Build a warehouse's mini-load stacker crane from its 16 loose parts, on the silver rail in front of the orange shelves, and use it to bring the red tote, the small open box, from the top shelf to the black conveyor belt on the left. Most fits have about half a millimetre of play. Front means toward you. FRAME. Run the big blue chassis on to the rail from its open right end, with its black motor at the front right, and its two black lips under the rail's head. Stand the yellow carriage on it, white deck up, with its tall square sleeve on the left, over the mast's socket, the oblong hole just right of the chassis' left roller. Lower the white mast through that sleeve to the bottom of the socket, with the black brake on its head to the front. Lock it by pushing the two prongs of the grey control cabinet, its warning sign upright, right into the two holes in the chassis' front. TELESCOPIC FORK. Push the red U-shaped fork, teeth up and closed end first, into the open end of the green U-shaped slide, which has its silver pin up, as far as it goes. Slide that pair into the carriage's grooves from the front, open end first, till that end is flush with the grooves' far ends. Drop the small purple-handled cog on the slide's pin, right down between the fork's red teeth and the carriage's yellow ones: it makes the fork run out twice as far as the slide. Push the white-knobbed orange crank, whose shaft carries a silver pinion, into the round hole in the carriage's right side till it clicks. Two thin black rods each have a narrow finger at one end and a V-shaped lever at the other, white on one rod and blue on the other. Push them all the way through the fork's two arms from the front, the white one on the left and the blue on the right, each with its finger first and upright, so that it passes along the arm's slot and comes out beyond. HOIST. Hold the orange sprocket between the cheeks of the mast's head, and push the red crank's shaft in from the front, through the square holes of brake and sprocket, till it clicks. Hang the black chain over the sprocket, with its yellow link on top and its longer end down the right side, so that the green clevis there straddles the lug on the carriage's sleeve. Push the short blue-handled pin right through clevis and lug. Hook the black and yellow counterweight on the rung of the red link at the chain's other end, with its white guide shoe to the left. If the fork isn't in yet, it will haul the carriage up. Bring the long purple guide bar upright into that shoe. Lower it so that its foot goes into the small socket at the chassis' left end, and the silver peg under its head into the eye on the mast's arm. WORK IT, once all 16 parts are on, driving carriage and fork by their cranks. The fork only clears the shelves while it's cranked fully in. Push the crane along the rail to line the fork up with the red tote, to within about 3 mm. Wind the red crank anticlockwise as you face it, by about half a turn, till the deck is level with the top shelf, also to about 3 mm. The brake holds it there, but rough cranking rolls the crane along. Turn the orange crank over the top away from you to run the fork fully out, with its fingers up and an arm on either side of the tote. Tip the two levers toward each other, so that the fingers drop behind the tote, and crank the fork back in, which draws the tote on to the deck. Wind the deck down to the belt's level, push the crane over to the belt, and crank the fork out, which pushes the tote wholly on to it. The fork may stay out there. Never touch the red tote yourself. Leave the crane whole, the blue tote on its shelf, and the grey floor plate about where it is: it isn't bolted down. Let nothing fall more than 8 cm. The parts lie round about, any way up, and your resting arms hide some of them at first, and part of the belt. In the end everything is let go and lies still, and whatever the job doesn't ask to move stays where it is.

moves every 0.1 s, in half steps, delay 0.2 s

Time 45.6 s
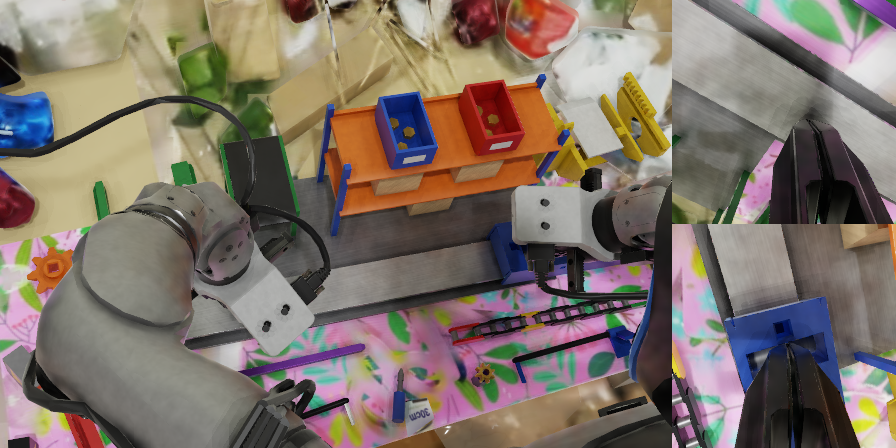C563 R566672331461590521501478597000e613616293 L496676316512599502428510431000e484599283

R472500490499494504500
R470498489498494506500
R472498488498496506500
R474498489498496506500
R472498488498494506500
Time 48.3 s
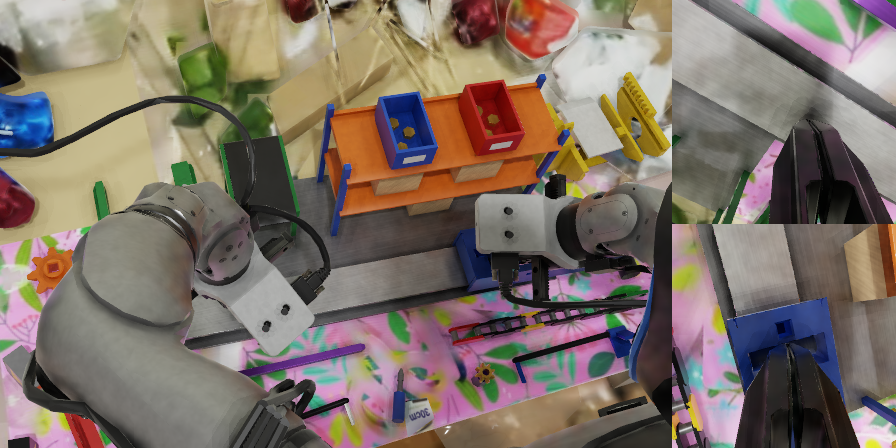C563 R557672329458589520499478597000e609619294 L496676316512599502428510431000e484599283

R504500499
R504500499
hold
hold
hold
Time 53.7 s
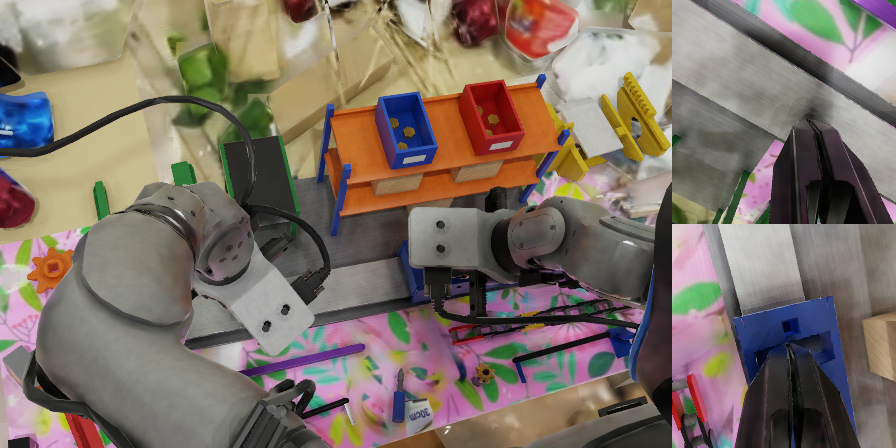C563 R543672325460589519499479598000e598624297 L496676316512599502428510431000e484599283

R484498498
R484498498
R488498498
R488498498
R488498498
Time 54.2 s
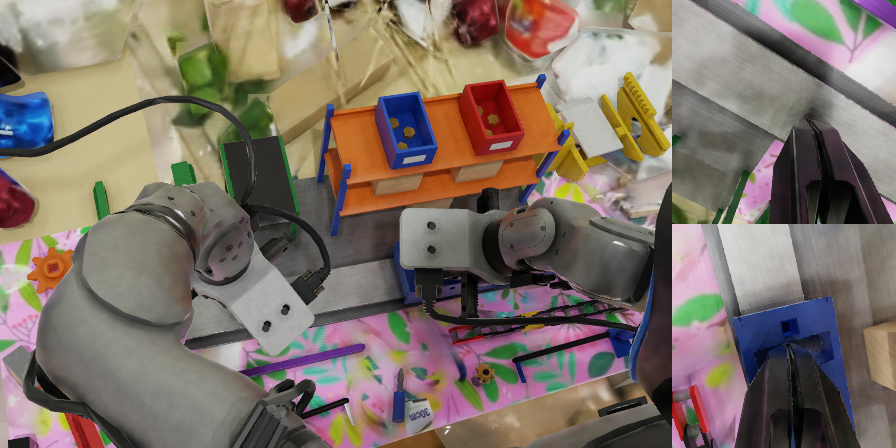C563 R541672325460589519499479598000e596624298 L496676316512599502428510431000e484599283

R484498496
R482498496
R485498499
R485498499
R484498496
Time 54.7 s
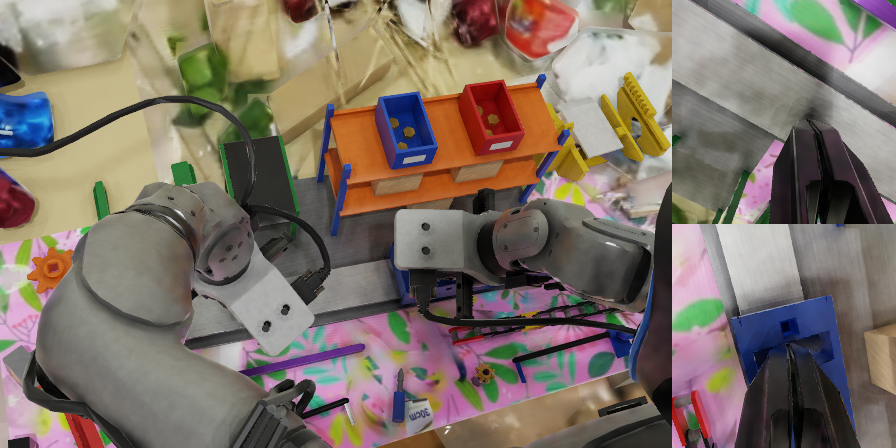C563 R540672325460590520500478598000e595624298 L496676316512599502428510431000e484599283

R484498496
R482498496
R486498497
R486498497
R484498496
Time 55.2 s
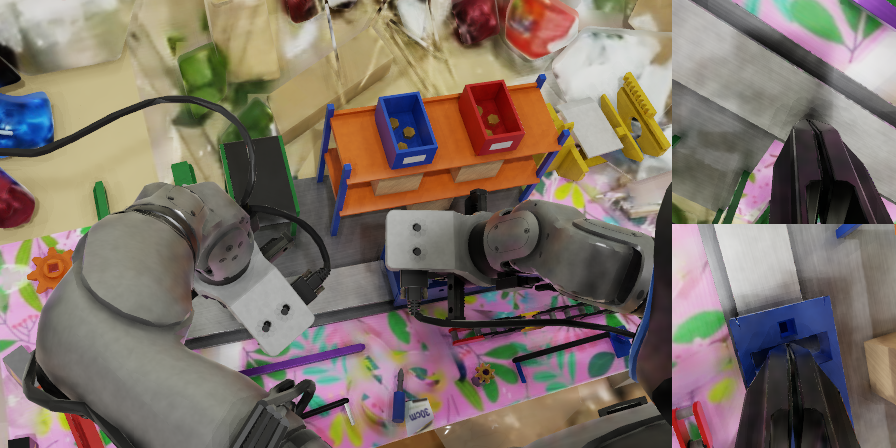C563 R539672324460590520500478598000e593625298 L496676316512599502428510431000e484599283

R482498496
R482498496
R488498498
R488498498
R485498495
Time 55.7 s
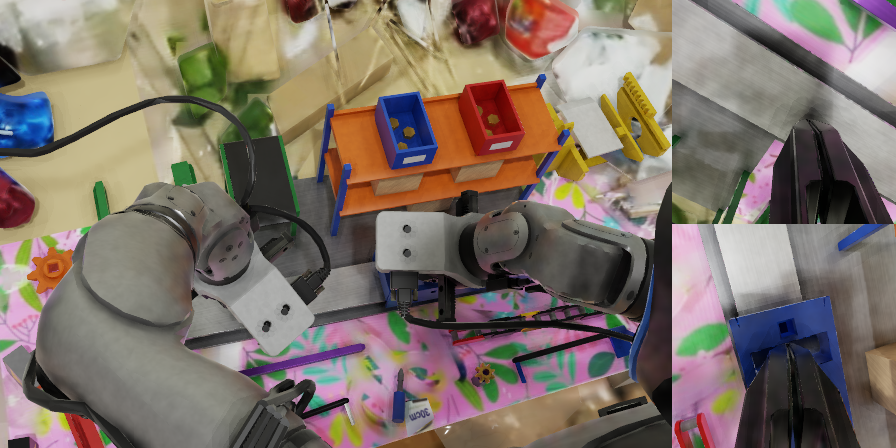C563 R537672324460590520500478598000e591625298 L496676316512599502428510431000e484599283

R484498496
R482498496
R486498497
R491498497
R492498497
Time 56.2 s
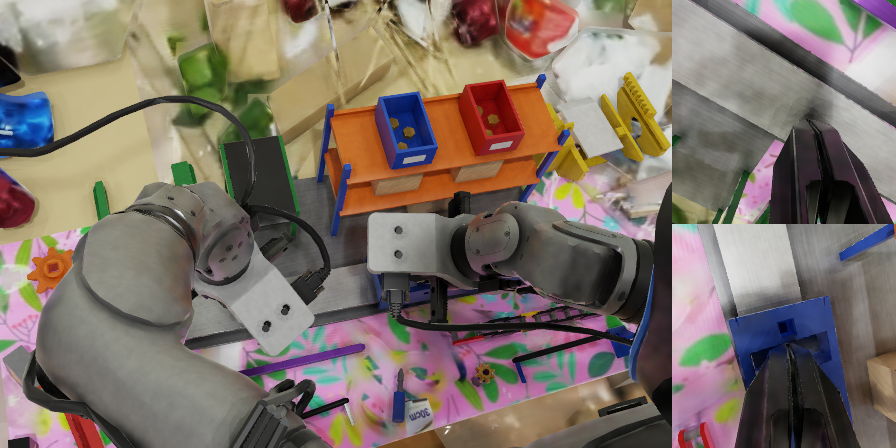C563 R535672323460590520500478598000e590625298 L496676316512599502428510431000e484599283

R492498497
R494498498
R494498498
R492498497
R492498497
R494498498
R494498498
R492498497
R492498497
R494498498
R494498498
R492498497
R492498497
R494498498
R494498498
R494498498
R492498497
R492498497
R494498498
R494498498
R494498498
R494498498
R494498498
R494498498
R496498499
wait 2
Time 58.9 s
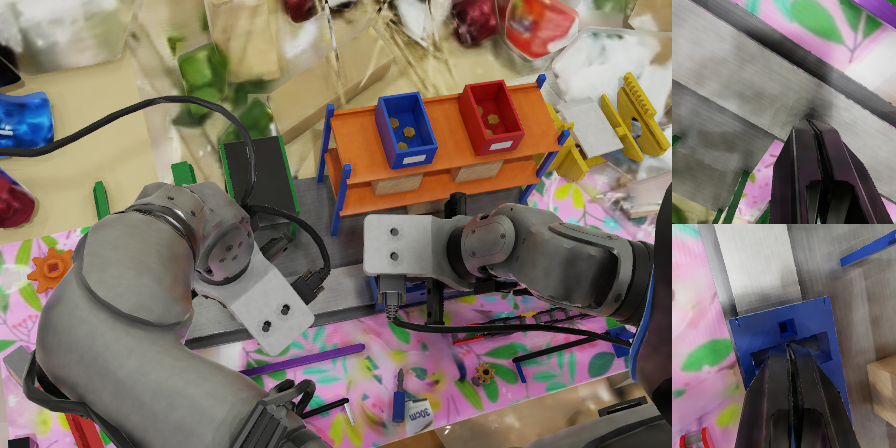C563 R534672323460590520499478598000e589625298 L496676316512599502428510431000e483598283

hold
R504492501 L496492499
R508486503 L492480497
R504484499 L491474497
R506486502 L495474496
R503490503 L499478496
R503490503 L499480497
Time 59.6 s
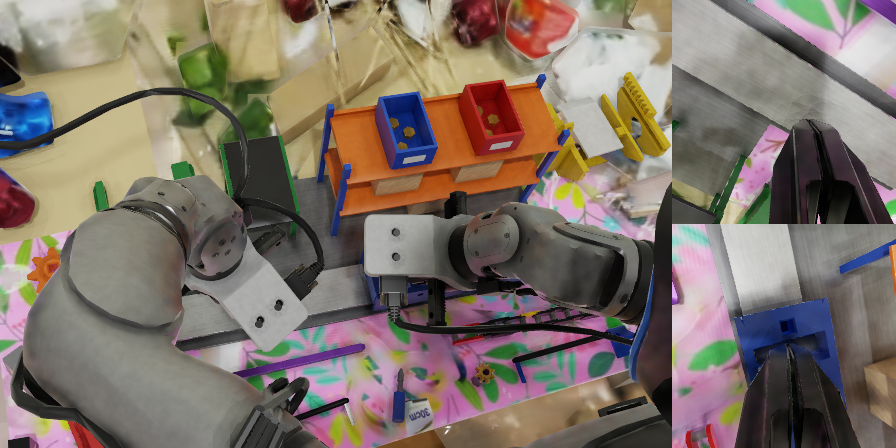C563 R534670322459589520498478597000e590625299 L494673316510599503428509431000e482596282

R503492503 L499482497
R504492501 L499484497
R506494502 L499484497
R506494502 L498484499
R505494504 L498486499
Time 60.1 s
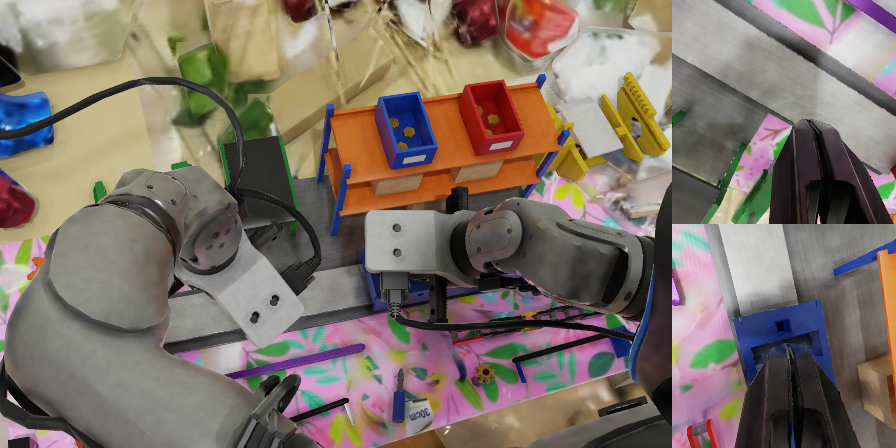C563 R534668323459589520498477597000e590625299 L493669316510599502428509431000e481594281

R503494503 L500486500
R503494503 L501488498
R504492501 L503492499
R504490501 L502494501
R504488501 L502496501
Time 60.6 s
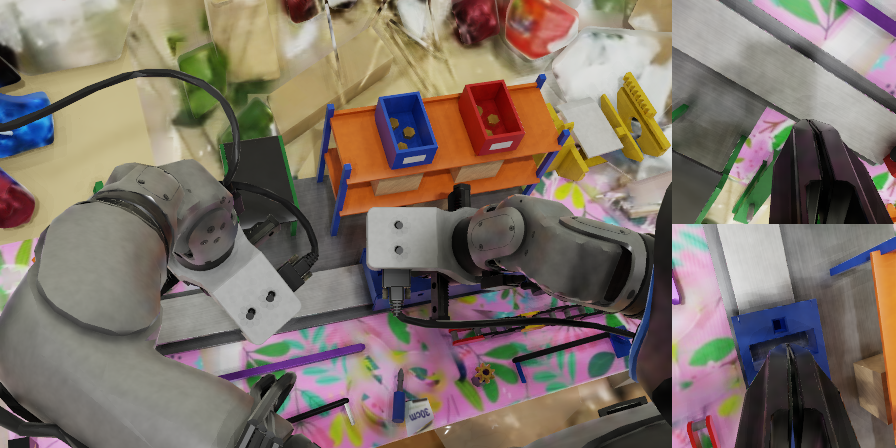C563 R534667323459589520498477597000e590624300 L492667315510599502428509431000e481593280

R505488504 L501496503
R505488504 L501496503
R506490502 L501496503
R504490501 L501496503
R504494501 L501496503
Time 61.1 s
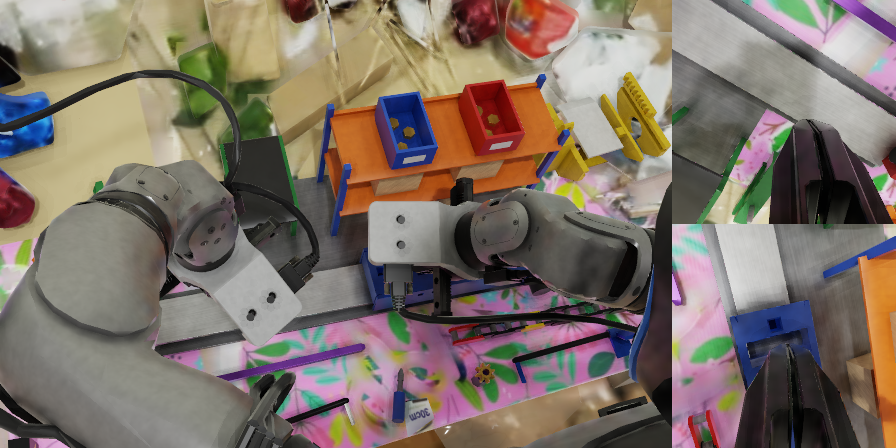C563 R534665323459589520498477597000e590624301 L493667315511599502428509431000e480593280

R503496503 L501496503
R504498501 L501496503
R504498501 L501496503
R504498501 L501496503
R503500503
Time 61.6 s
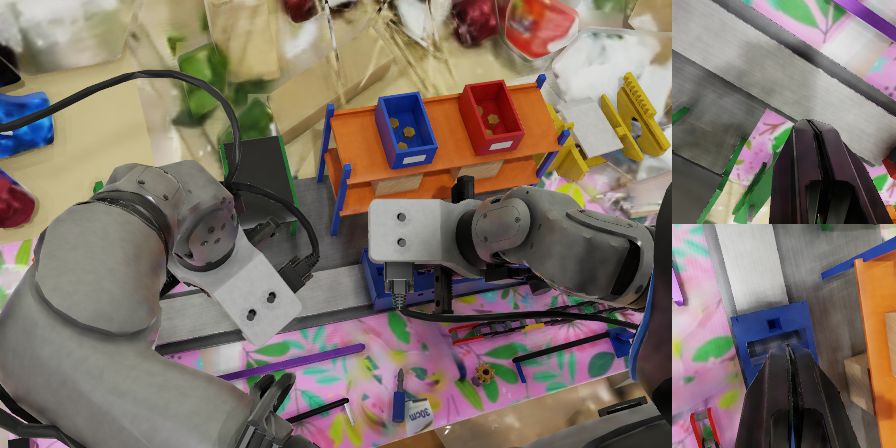C563 R534664323459589520498477597000e589623301 L493667315511599502428509431000e480593280

R503500503
R504500501
hold
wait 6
R511500498503492497500
R524498494507482492500
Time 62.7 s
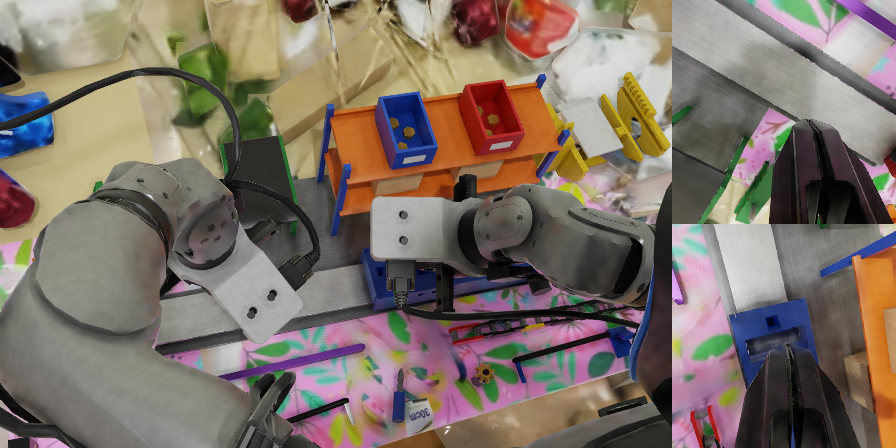C563 R534664323459589520499477597000e591623301 L493667315511599502428510431000e480592280

R529498489510474489500
R514498486507480492500
R513498492509480493500
R520496497512476491500
R525496501512474490500
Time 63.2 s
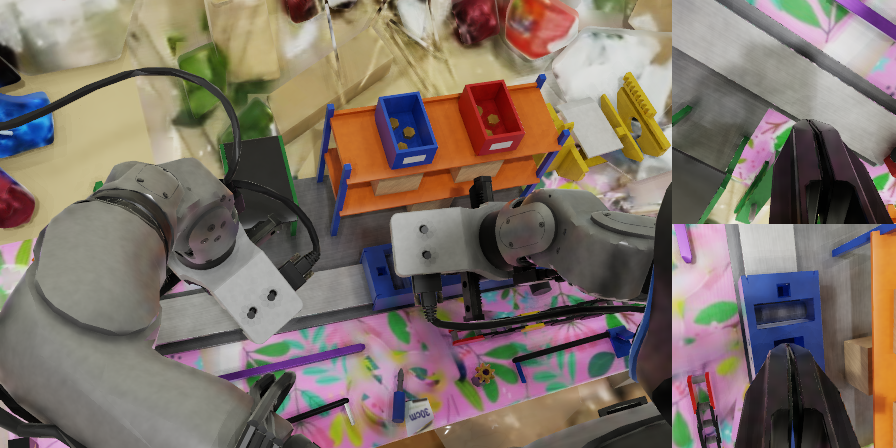C563 R540664322463591519485474595000e596619303 L493667315511599502428510431000e480592280

R524496498513472488500
R525496501513472488500
R525498501513474488500
R525498503512472490527
R526498503515470488527
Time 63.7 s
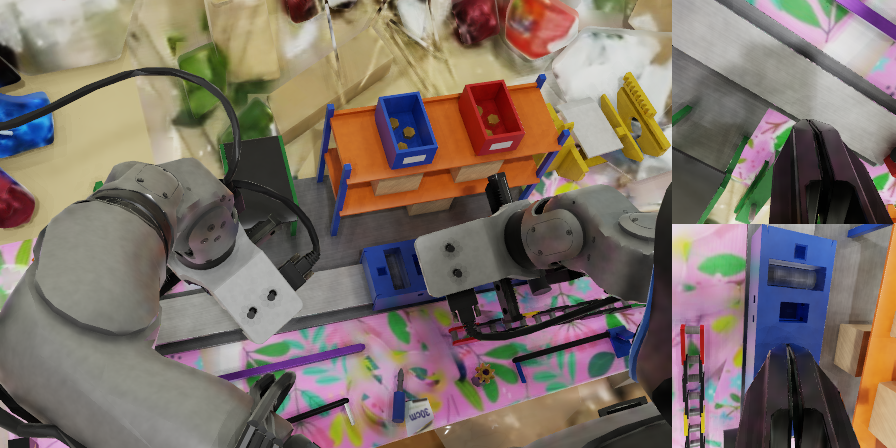C563 R547663323468592521465468588000e601614305 L493667315511599502428510431000e480592280

R526498505515472488518
R524498504513472488500
R525496507513472488500
R525498507513474488500
R525498507513474488500
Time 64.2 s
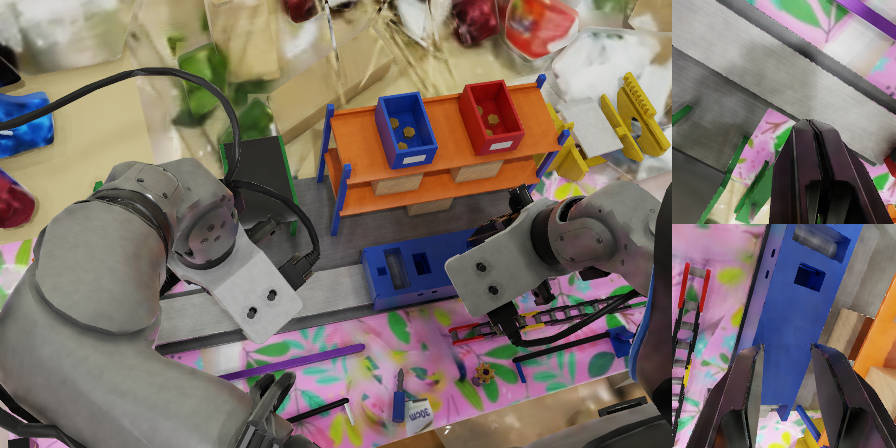C563 R554662324472593523446465576026e606608306 L493667315511599502428510431000e480592280

R529498508513472488500
R528498510513474488500
R526498510513472488500
R526500511513472488500
R529500515513474488500
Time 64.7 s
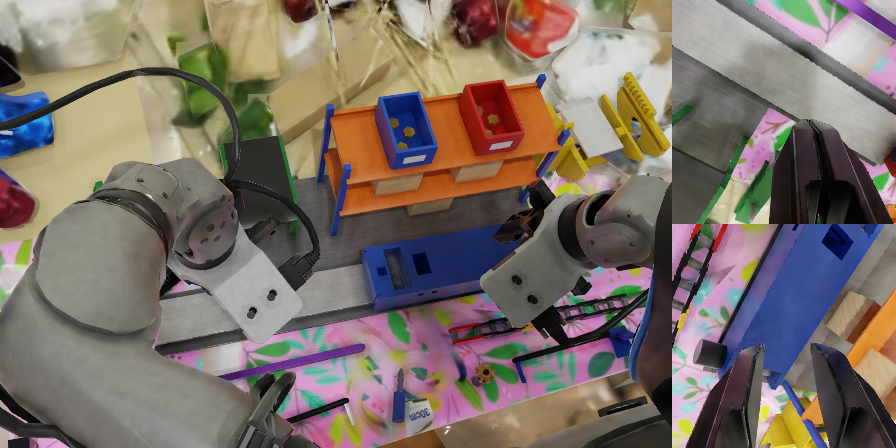C563 R560661326475593527429464561026e610601306 L493667315511599502428510431000e480592280

R530500517514474486500
R531498520514472486500
R529500519514474486500
R529500519514474486500
R531500520514474486500
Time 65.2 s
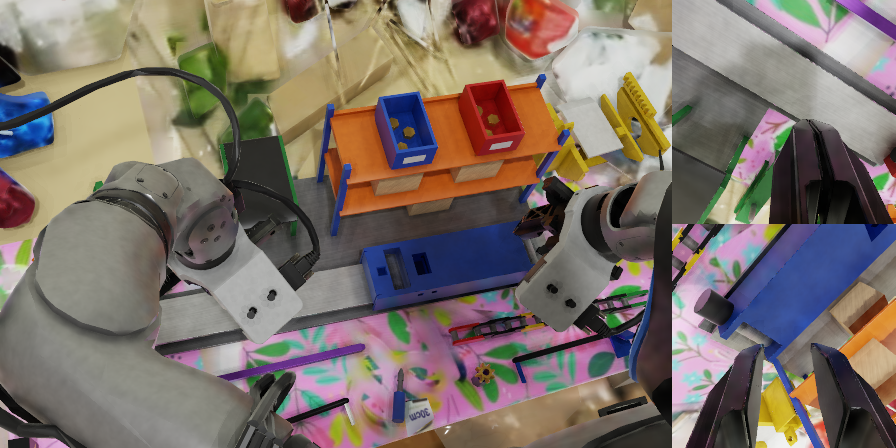C563 R566660329478593530416467542026e613596305 L493667315511599502428510431000e480592280

R533500520514474486500
R532500522514474486500
R532500522514474486500
R534500523514476486500
R534500525514476486500
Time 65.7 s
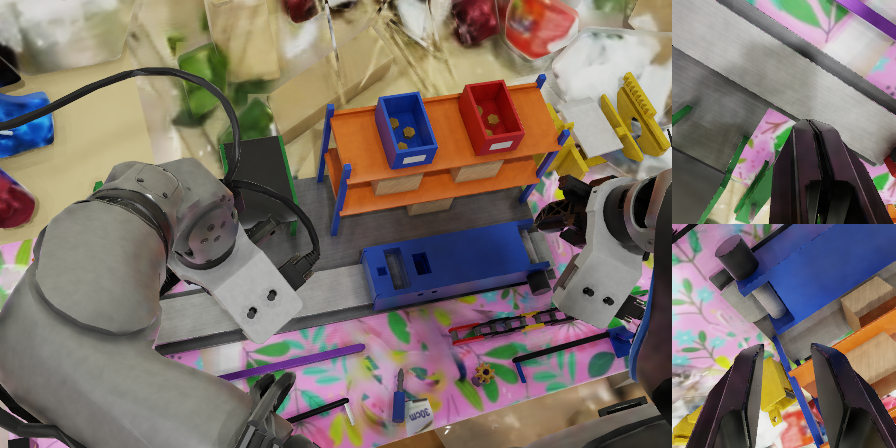C563 R571660333480592534406472521026e615592304 L493667315511599502428510431000e480592280

R533500527514476486500
R533500527512476483500
R535500527512476483500
R535500526512476485500
R535500526512478485500
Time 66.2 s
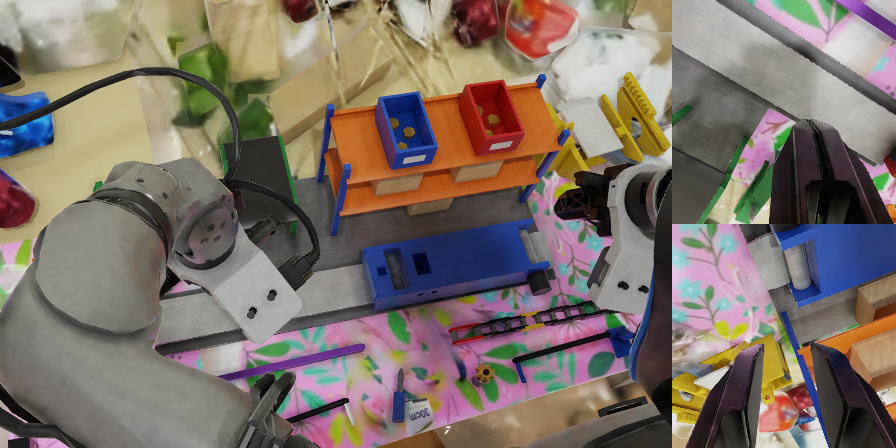C563 R576659338481590539402479500026e616589303 L493667315511599502428510431000e480592280

R529500521510484489500
R527500520510486491500
R526500522508488490500
R528500523509488488500
R524500522508488490500
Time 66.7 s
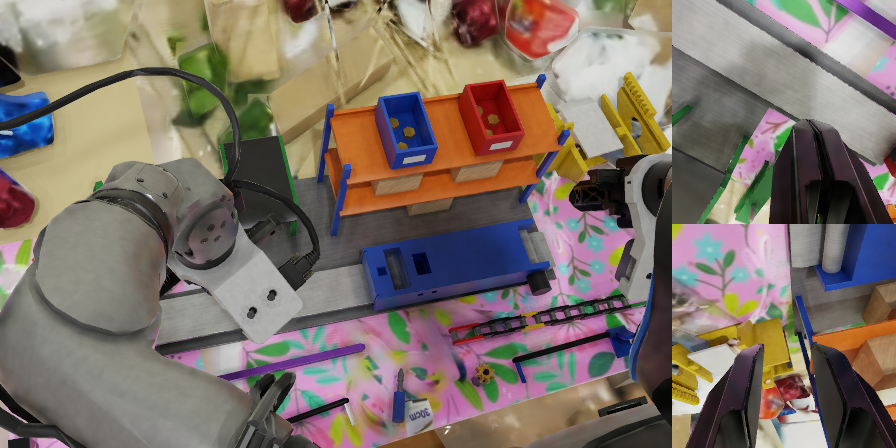C563 R580658341481589542402486485026e617588302 L493667315511599502428510431000e480592280

R523500519507488492500
R524500517507492492500
R524498517507494492500
R521498518505494491500
R521500518505494491500
